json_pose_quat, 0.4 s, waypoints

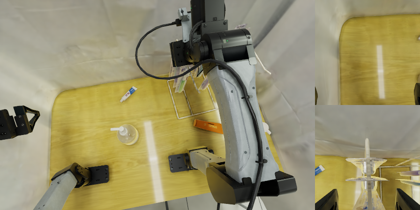R 344 -212 310, 60 7 -80, 11 -99 -1, 60. L 191 279 327, 50 3 -86, 3 -100 -2, 98. Camera 39 -88 723, 32 -4 -95, -14 -99 -1
{"right": {"position": [0.344, -0.212, 0.310], "rotation": [0.020, -0.946, -0.049, -0.318], "gripper": 0.060}, "left": {"position": [0.191, 0.279, 0.327], "rotation": [0.012, -0.965, -0.010, -0.260], "gripper": 0.098}}

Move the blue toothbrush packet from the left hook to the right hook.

{"right": {"position": [0.363, -0.210, 0.316], "rotation": [0.018, -0.942, -0.049, -0.333], "gripper": 0.061}}
